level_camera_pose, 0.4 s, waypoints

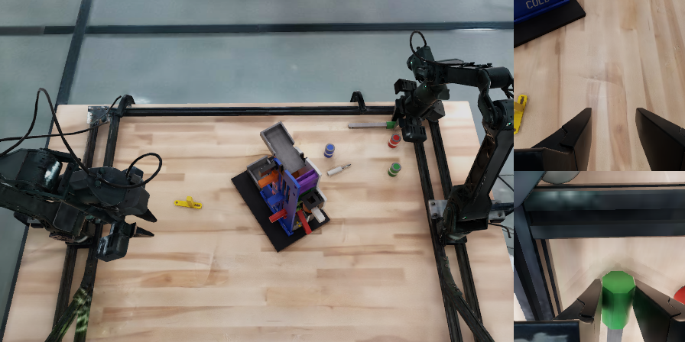R 383 1027 631, -24 97 0, -1 0 -100, 20. L -228 817 263, 57 81 -13, -2 -14 -99, 30. Camera 1041, -1 90 43, 100 1 0
R596757408476597500499500400020 L443704316557581487498486401030

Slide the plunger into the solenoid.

R596753408476597500499500400000 L443705316557581488498487401030
